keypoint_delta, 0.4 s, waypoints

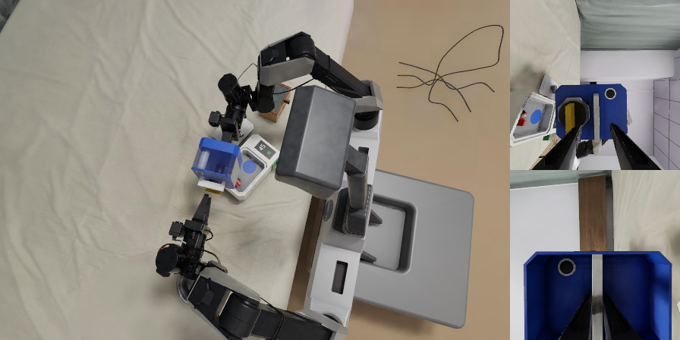R -92 796 294, -26 -1 -97, 2 100 -1, 10. L -129 787 155, 25 0 97, -1 -100 0, 35. Camera 1051, 0 96 29, 100 0 0

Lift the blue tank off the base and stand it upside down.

R500496500500508500499488500 L500500500499504500499495500
